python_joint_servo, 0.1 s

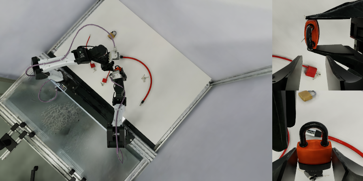R joints 41 89 40 40 -10 -10, 328 10 183, 62 77 -15, 78 -61 15, 46. L joints -31 91 82 -39 21 -5, 314 43 223, 37 -61 -70, -63 -71 30, 32. Camera 235 -235 1277, 6 5 -100, 66 -75 0
right.servo_j([0.718, 1.546, 0.699, 0.695, -0.173, -0.171])
right.gripper.move(0.046)
left.servo_j([-0.541, 1.596, 1.423, -0.672, 0.367, -0.081])
left.gripper.move(0.032)

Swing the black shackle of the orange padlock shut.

right.servo_j([0.676, 1.524, 0.716, 0.603, -0.086, 0.449])
right.gripper.move(0.001)
left.servo_j([-0.534, 1.582, 1.452, -0.703, 0.380, -0.060])
